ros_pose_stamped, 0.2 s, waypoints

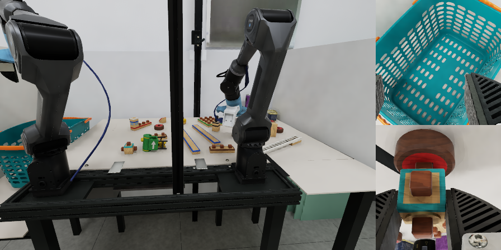R 284 -354 61, 47 -35 -81, 60 80 0, 31. L 195 426 279, 61 42 -68, 57 -82 0, 59. Camera -494 -54 318, 95 -8 -31, -9 -100 0
right_pose: {position: {x: 0.2844, y: -0.3535, z: 0.0606}, orientation: {x: 0.298, y: 0.904, z: -0.098, w: 0.291}}
right_gripper: {position: 0.0310}
left_pose: {position: {x: 0.1946, y: 0.4257, z: 0.2791}, orientation: {x: -0.874, y: -0.273, z: -0.384, w: 0.120}}
left_gripper: {position: 0.0586}

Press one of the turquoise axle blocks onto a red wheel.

right_pose: {position: {x: 0.2862, y: -0.3542, z: 0.0635}, orientation: {x: 0.301, y: 0.901, z: -0.100, w: 0.296}}
right_gripper: {position: 0.0003}
left_pose: {position: {x: 0.1946, y: 0.4257, z: 0.2793}, orientation: {x: -0.874, y: -0.273, z: -0.384, w: 0.120}}
left_gripper: {position: 0.0598}
